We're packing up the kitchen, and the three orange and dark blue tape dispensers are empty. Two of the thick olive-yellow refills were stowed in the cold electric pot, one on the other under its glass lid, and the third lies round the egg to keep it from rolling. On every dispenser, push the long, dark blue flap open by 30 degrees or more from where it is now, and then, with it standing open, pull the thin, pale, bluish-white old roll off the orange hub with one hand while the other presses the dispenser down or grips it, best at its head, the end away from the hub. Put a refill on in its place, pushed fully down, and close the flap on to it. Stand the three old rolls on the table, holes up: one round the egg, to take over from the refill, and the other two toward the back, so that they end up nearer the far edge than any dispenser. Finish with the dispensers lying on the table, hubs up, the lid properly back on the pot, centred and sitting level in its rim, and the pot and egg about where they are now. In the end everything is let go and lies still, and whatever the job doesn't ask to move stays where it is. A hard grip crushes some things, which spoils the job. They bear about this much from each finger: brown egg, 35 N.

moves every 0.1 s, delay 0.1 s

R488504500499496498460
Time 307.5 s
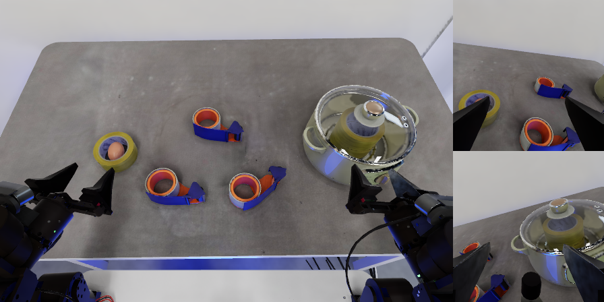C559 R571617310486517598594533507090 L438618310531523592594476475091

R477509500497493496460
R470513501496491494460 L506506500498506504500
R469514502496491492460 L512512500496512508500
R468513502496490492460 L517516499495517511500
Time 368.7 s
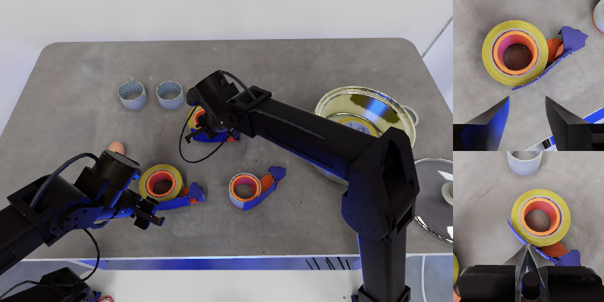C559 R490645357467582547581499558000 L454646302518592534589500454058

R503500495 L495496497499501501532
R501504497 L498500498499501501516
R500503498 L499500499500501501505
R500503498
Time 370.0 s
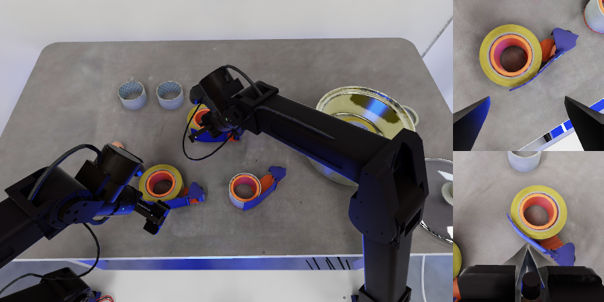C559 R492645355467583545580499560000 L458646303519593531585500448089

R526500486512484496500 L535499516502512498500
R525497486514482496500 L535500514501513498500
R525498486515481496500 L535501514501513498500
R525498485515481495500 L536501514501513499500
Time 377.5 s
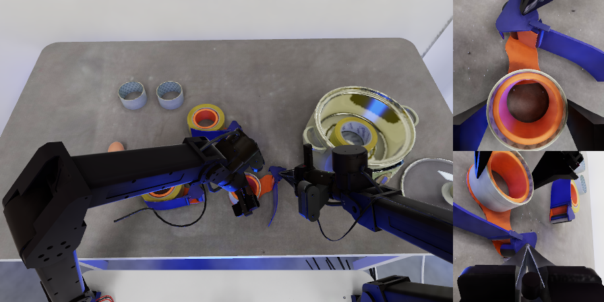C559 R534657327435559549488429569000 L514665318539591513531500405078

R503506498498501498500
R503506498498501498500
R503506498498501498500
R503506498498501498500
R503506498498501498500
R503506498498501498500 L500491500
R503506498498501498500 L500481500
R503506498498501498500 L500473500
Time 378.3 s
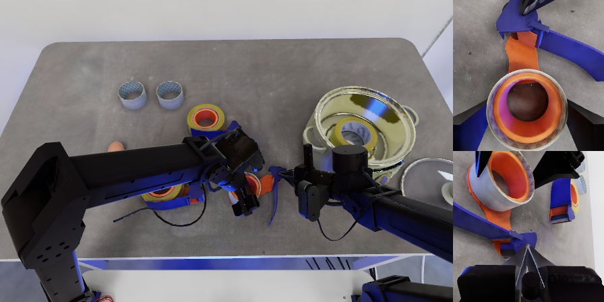C559 R534657327435559549488429569000 L514663318538591513531500405078

R503506498498501498500 L500472499
R504506498498501498500 L499470498
R504506498498501498500 L499467498
R503506498498501498500 L500478498
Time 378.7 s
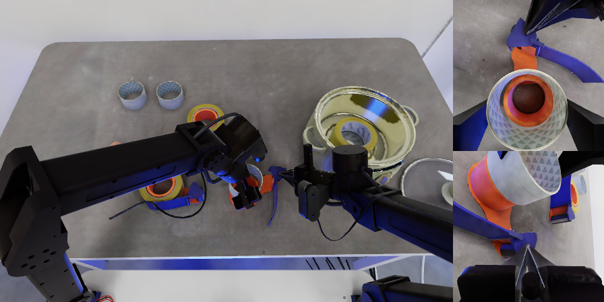C559 R534657327435559549488429569000 L514652318539591514531501405078

R503506498498501498500 L500492498
R503506498498501498500 L499501497
R503506498498501498500 L501501498
R503506498498501498500
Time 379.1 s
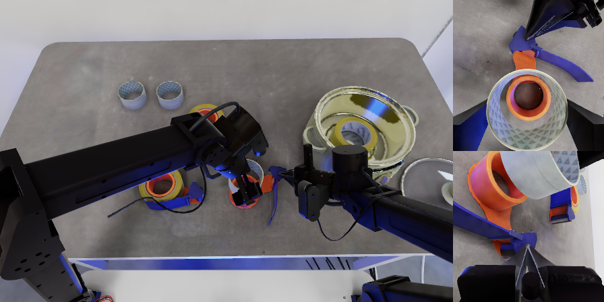C559 R534657327435559549488429569000 L514648318539591513531501405078

R503506498498501498500
R503506498498501498500
R503506498498501498500
R503506498498501498500
R504506498498501498500
R503506498498501498500
R503506498498501498500
R504494498498501498500
R505482499498501498500
R507472499496504499500
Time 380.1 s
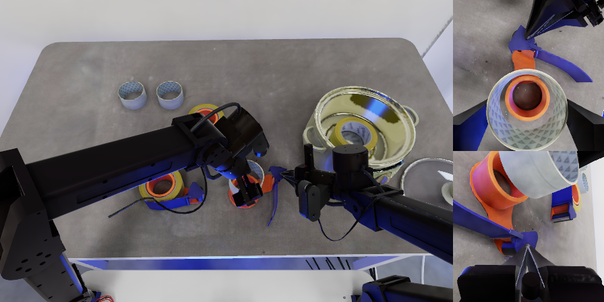C559 R536657326438562548487432572000 L514648318538591513531501405078

R506461502498506503500
R510461504497511505527 L489500504500496500490
R514467504494515506527 L478501508500492500490
R516470504493517506518 L469501511500488500490
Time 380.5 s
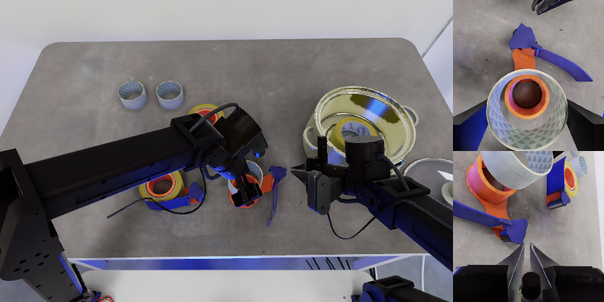C559 R542649325445567550496438579016 L512649318538592513533500406078

R515470504494518506500 L466500514501486499490
R515470504494518506500 L465500514501486500490
R516469504494518507500 L466500514501486500490
R516470505494518507500 L466500514501485500490
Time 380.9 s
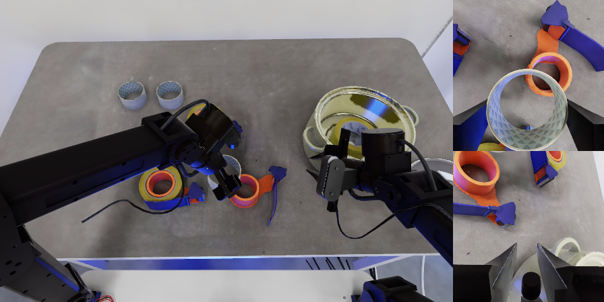C559 R550641325457572554519449584026 L499649322535592519549499413078

R515471505494518506500 L465500514501485500490
R515473506495518506500 L465500514501485500490
R516474507495518506500 L464501513501485500490
R516477510495518506500 L464501513501486500490
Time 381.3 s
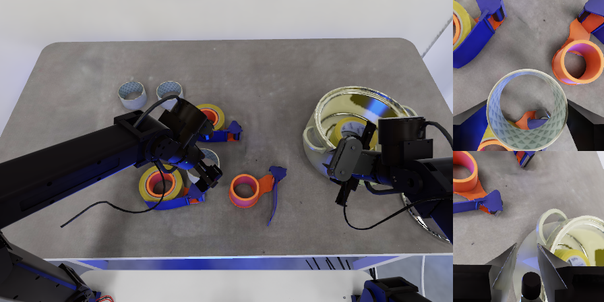C559 R558635325469578554542460581026 L486649327531592525564499423078

R516480512495518506500 L464501513502486500490
R517483513496519506500 L465500513502485500490
R517485515496519506500 L465500513501485500490
R516488517496518506500 L465500513501485500490
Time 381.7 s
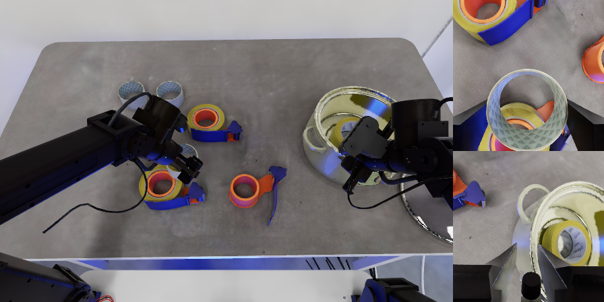C559 R567632327480584551564472572026 L473650332526592531577499436078

R516490519496518506500 L464501513501485501490
R517493520496518506500 L464501512501485501490
R517495522497518506500 L463500512501485501490
R516497523497519505500 L464500512501486500490
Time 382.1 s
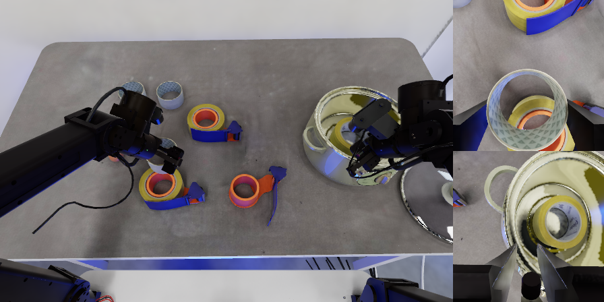C559 R575634331489590543581483556026 L460650336520592535588499452078

R516497524497519505500 L464500512501486500490
R517497524497519505500 L464501512501486501490
R517498524497519505500 L464501512501486501490
R517499524497519505500 L464501512501485501490
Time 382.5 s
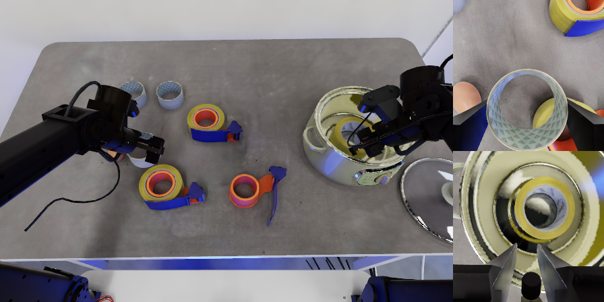C559 R584637336497594534594490534026 L447651341513592538595499469078

R517500524497519505500 L464501512501485501490
R516499524497517505500 L466500512501487501490
R513498522498514504500 L471499510501489501490
R510497519500512503500 L476499508502491501490
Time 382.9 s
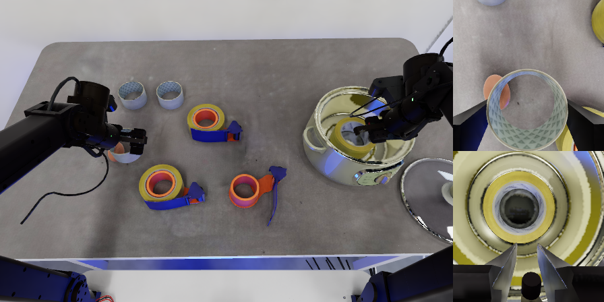C559 R592640341501597523599496511026 L435652345506592539599499486078

R504495515502507503500 L485499505502495501490
R503495515503505503500 L487499505501496501490
R504495516503505503500 L488500505500495501490
R504496516503505503500 L487499505501495501490
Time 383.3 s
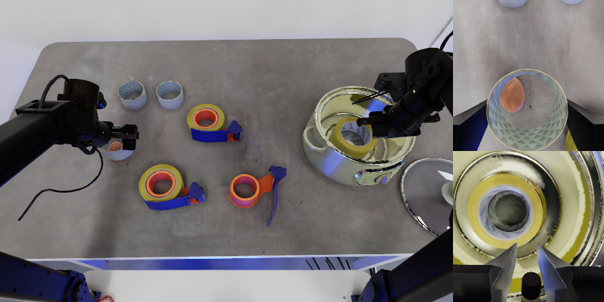C559 R595641343502598517600497500026 L429652347504591540600499493078

R503495515504505502500 L488499503501496501490
R502494515504504502500 L489499503501496501490
R502494515504504502500 L490499504501496501490
R503495515504503502500 L490499504501496501490
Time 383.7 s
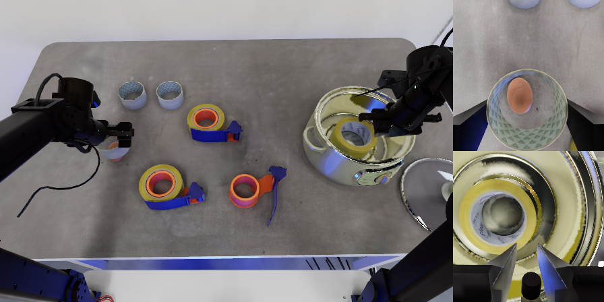C559 R597642345503599514600498494026 L426652348502592540600499498078

R502495515504503502500 L490499503501497501490
R500494513505502502500 L492499502
R498494512505500502500 L495498502
R498493512506499501500 L497498502
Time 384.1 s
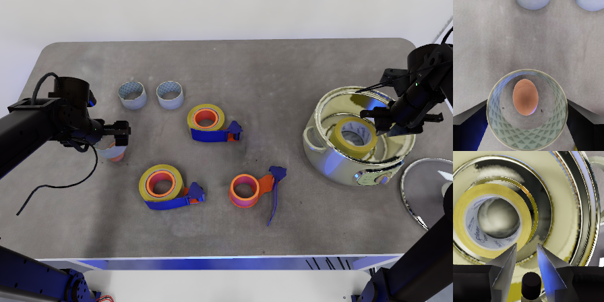C559 R598643345503599512599499490026 L424652348501592540600499501078

R498493512506499501500 L498499501
R498493512506499501500 L498499501
R497493512506499502500 L498499501
R497494510505499501500 L498499501
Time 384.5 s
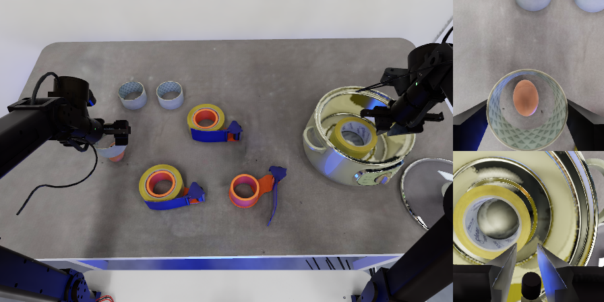C559 R598642346503599514599499489026 L424652349501591541600499501078

R498496506503499501500 L498499501
R499498504
R499499502
hold
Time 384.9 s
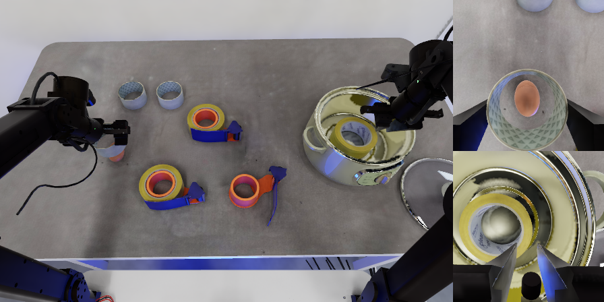C559 R598641348502599517599500490026 L423652349500591541600500501078

hold
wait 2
R500509504
R501519507
R501525507
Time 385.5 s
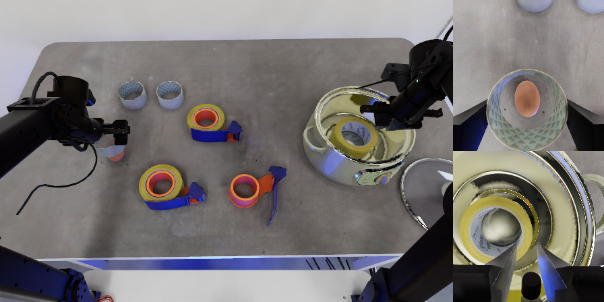C559 R598642349502598518599500490026 L423652349500591541600500501078

R500525505
R500520503
R500519501
R500512500500500500474
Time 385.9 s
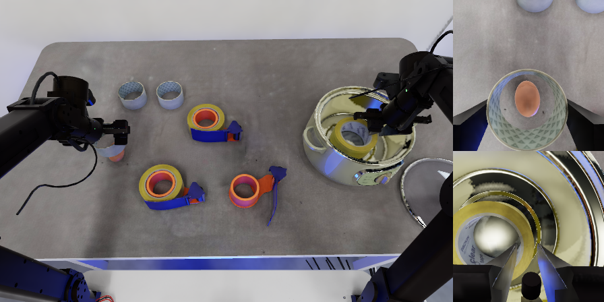C559 R598650351502598517599500490026 L423652349500591541600500501078

R500506500500500500474
R500503500500500500482
R500503500500500500482
R500503500500500500482
R500503500
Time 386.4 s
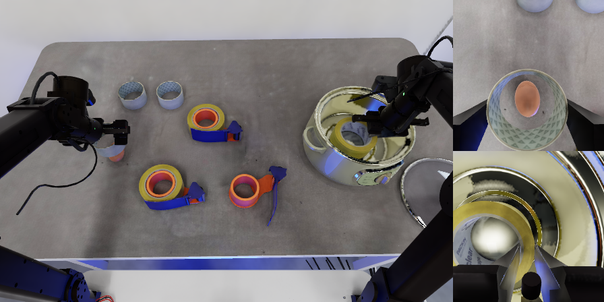C559 R598652351502598518600500490018 L423652349500591541600500501078

R500502500
R500502500
R500502500
R500490500 L500507499
R500478500 L499515499
R500466499 L499521498
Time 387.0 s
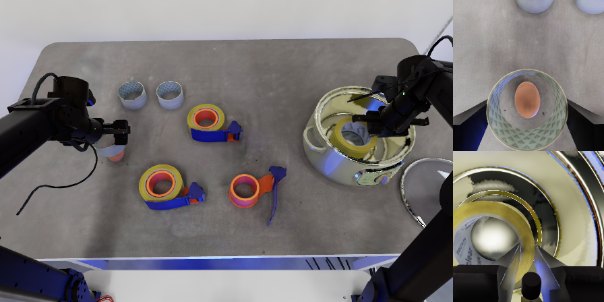C559 R598651351502599517600500490018 L423653349500591542600500501078

R500458499 L500522499
R499471498 L500514500
R499474496 L500512500
R499473497 L501513500
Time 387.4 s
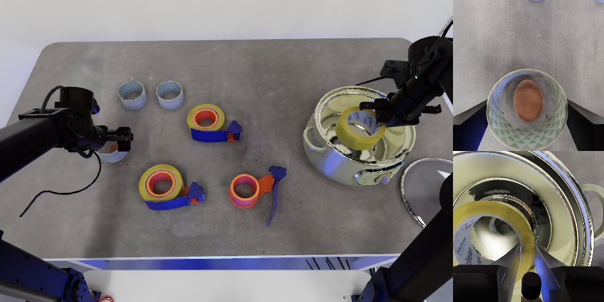C559 R598641351502598517600500490018 L423659349500591541600500501078

R500471498 L501515499
R500481498 L500510499
R499485497 L501508499
R499484498 L501508499
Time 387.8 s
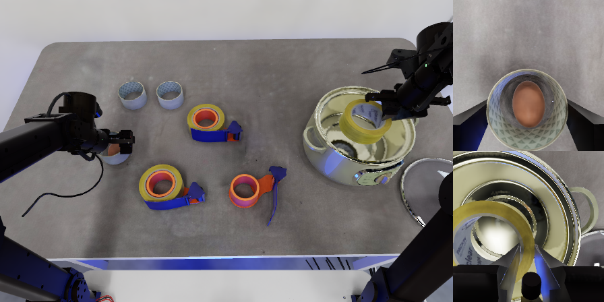C559 R598634351502599517600500490018 L423662349500591542600500501078

R500482498 L501509498
R500484498 L501508498
R499487498 L501508498
R499487498 L501508498
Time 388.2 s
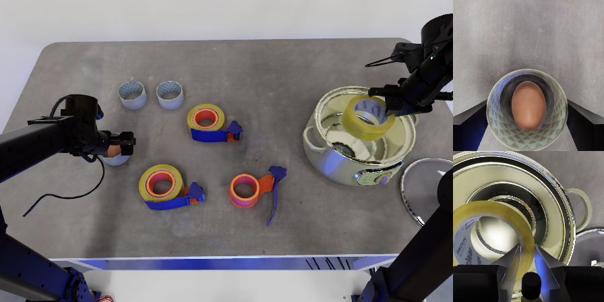C559 R598630351502599517600500490018 L423664349500591542600500501078

R500487498 L501507498
R500487498 L501507498
R500490498 L501505498
R500493498 L501504498
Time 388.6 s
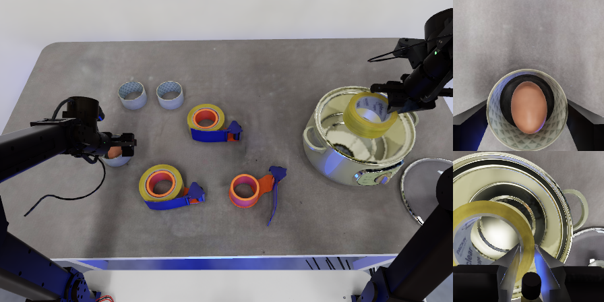C559 R598627351502599517600500490018 L423666349500591542600500501078

R500494498 L501503498
R500494498 L501503498
R500494498 L501503497
R500494498 L501503497
R500494499 L501502498
R500495499 L501502498
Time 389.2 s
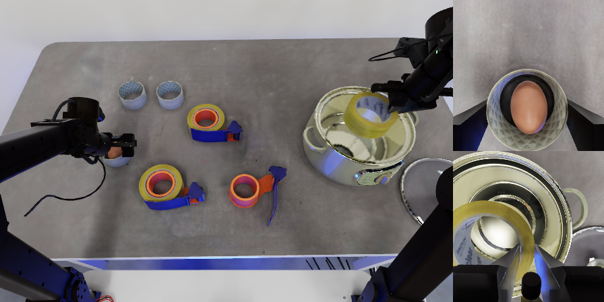C559 R598627351502599517600500490018 L423666349500591542600500501078

R500497500 L501502498
L501502498
L501502498
L500502499
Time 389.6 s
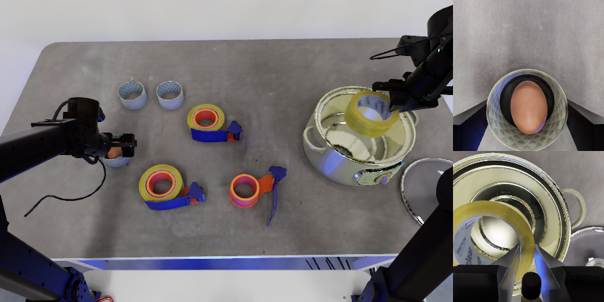C559 R598625351502598517600500490018 L423666349500591542600500501078

L500502499
L500502499
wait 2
R489500496499497500490
R479499492499494500490
R469498489500491501490
R466498488500490501490
R466498489500490501490
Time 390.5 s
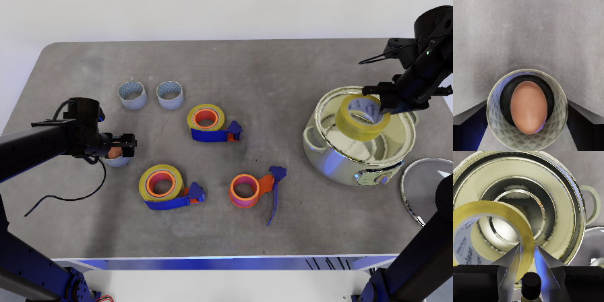C559 R590625348501599517600500498018 L423666349499591542600500501078

R465499489500489501490
R465499488500489500490
R465498488501489500490
R466498489501490500490
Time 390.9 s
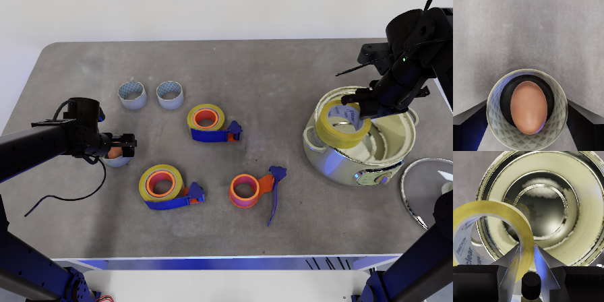C559 R577624344498599517599500512018 L423666349499591542600500501078

R468498489500491500490
R468500489500491500490
R467501487500490500490
R467503488500490500490
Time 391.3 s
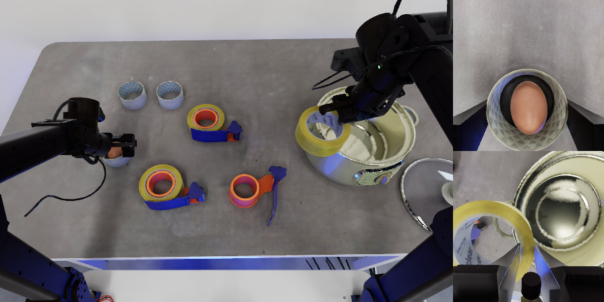C559 R564623340496599517597500525018 L423666349499591542600500501078

R467505489500490500490
R469509489500490500490 L500501498499500500514
R469512489500490500490 L500500498499500500512
R470515491501490500490 L500500498499500500510
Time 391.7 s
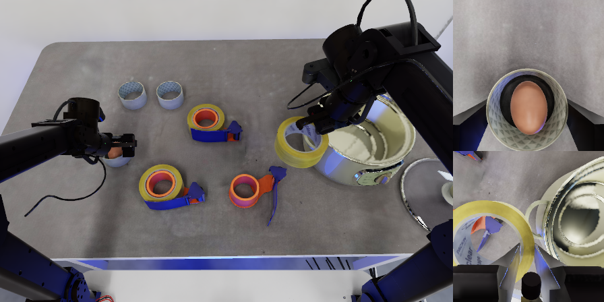C559 R551625335493599515592500539018 L423667348499591541600500501083

R471517491501490500490 L500496503
R472519492501490500490 L500485504
R473520492501491500490 L500476504
R473521493501490500490 L500468503
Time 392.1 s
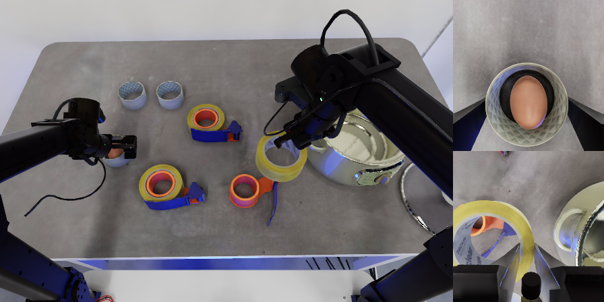C559 R540632331492599514586500550018 L423665348500592540600500501089

R473522493501490500490 L500467499
R475521493501491500490 L500470494
R479519494500492500490 L500476490
R483515496500493500490 L500482490
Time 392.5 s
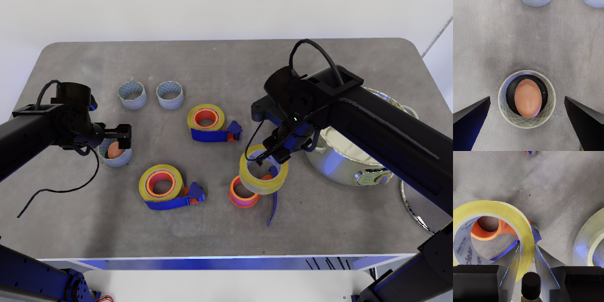C559 R530639328490599513580500560018 L423654348499591541600500501089

R490510498500495500490 L499488495
R491508497501496500490 L499491495
R491508497500496501490 L500491494
R491508496500496500490 L500491493
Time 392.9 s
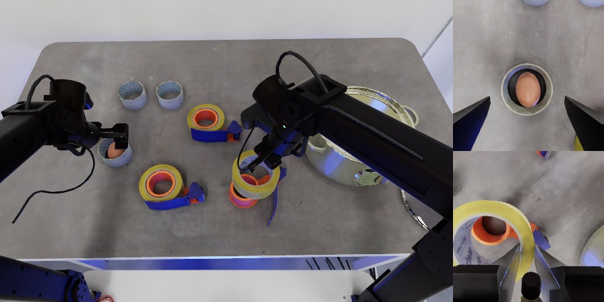C559 R526643327489599513576500565018 L423650345499591541600500501089

R492508497500497500490 L499493493
R493507497500497500490 L500494494
R494507497500497500490 L500494494
R494507497500497500490 L500495494
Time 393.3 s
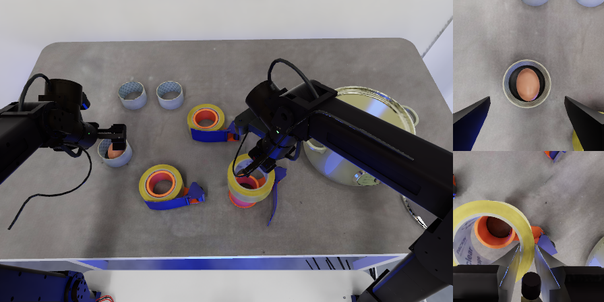C559 R523645327489599513574500567018 L423648343499591541600500501089

R494507497500497500490 L499495495
R496505499 L499497497
R498503499 L500498499
R499502499
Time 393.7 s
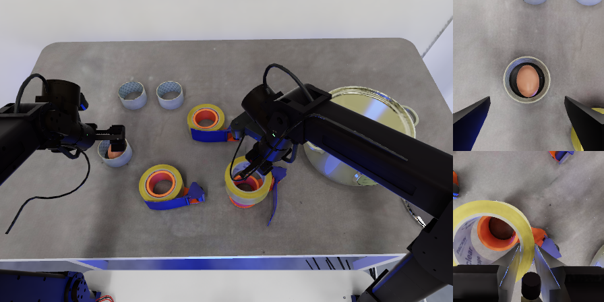C559 R522646326488598513573500568018 L423647341499591541600500501089

R499502499
R499502499 L500498500
R499502499
R500502499
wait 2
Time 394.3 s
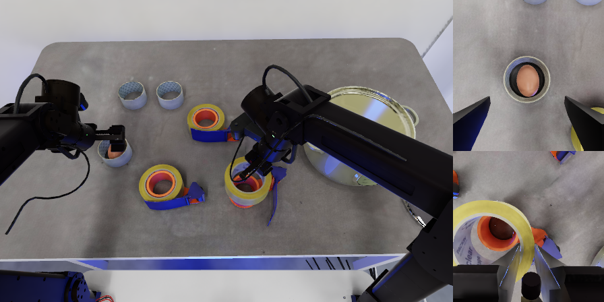C559 R522646326488599513572500569018 L423646341499591541600500501089

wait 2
R497506501
R495511502
R496514501
R498513501
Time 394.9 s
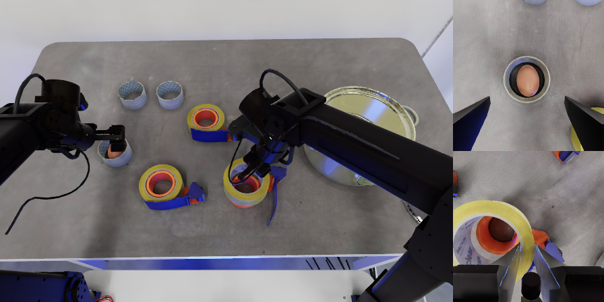C559 R521649326488599513572500569018 L423646341499591541600500501089

R499513501
R499513501
R499509501
R499507501
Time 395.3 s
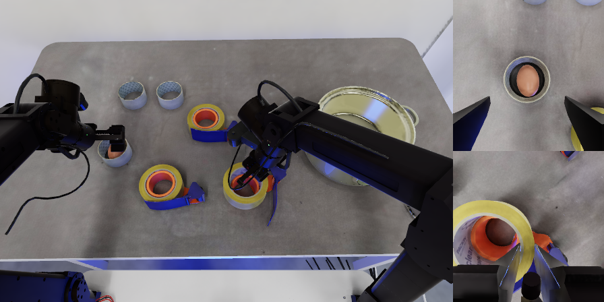C559 R521655326489599512572500570018 L423646341499591541600500501089

R500507501
R500509500
R500508501
R500508501
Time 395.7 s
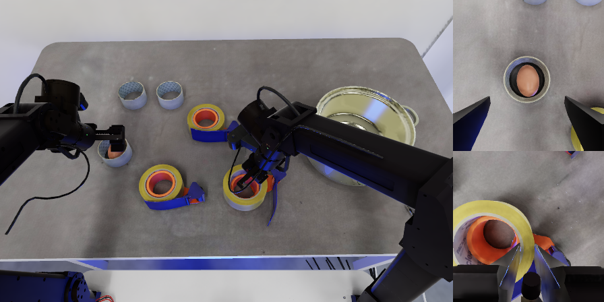C559 R520657326488599513572500570018 L423646341499591541600500501089

R500508501
R500506501
R500502501
hold
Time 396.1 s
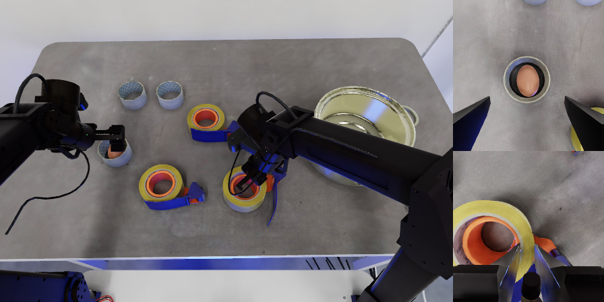C559 R520659326488599513572500570018 L423646341499591541600500501089

hold
hold
R501500500499500500514
R500500500499500500511
R500500500500500500508
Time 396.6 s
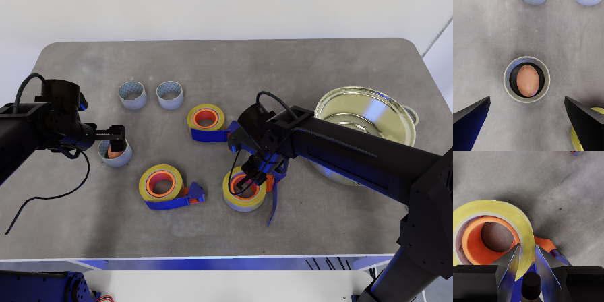C559 R520659326488598512572500569023 L423646341499591541600500501089

hold
R501493500
R501485500
R494487493500500499540
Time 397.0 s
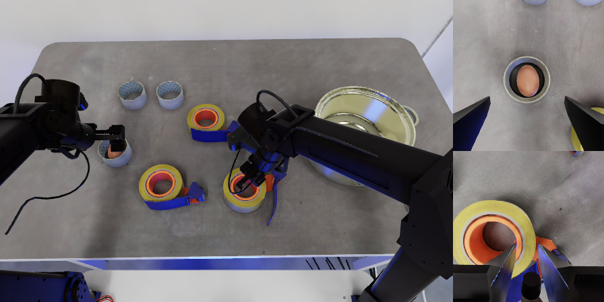C559 R520658326488598512572500569028 L423646341499591541600500501089

R486495486500500499540
R482500481499500499540
R481501482500501500529
R488506488500502500517
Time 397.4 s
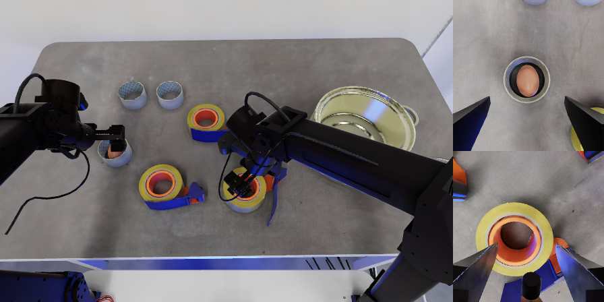C559 R514656321487598512571501570078 L423646341499591541600500501089

R494511494500502499506
R499515499
R500516500
R501510501
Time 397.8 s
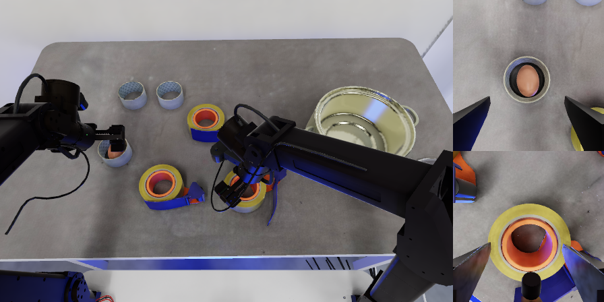C559 R511659319487599511572501569089 L423646341500591541600500501089

R501505501
R501492501
R502482500
R508481496501500500460
